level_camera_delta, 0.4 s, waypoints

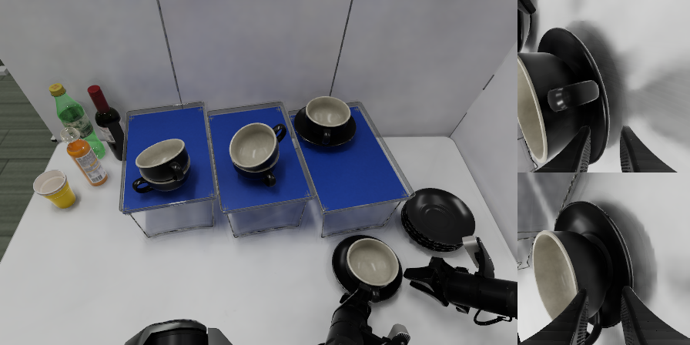R 315 662 241, -58 67 46, 57 74 -36, 23. L 191 687 201, 37 66 65, -33 75 -58, 21. Camera 732, 0 79 61, 100 0 0

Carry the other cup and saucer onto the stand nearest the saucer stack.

R499525481500507510499 L500500500500500500501
